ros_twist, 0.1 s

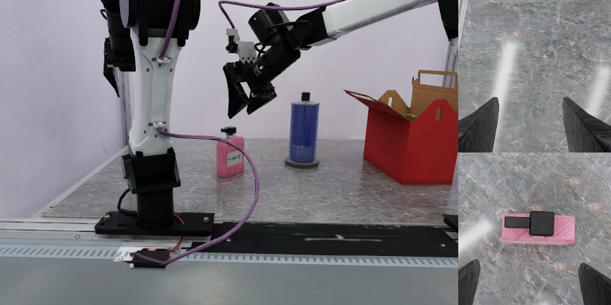R 286 163 179, 50 63 -59, 78 -62 0, 68. L 259 424 228, 62 16 -77, 25 -97 -1, 44. Camera -551 157 300, 96 4 -26, 4 -100 0

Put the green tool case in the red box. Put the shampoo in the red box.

right_twist: {linear: {x: 0.020, y: 0.034, z: -0.062}, angular: {x: 0.00, y: 0.00, z: 0.00}}
right_gripper: {position: 0.068}
left_twist: {linear: {x: 0.000, y: 0.000, z: 0.000}, angular: {x: 0.00, y: 0.00, z: 0.00}}
left_gripper: {position: 0.044}
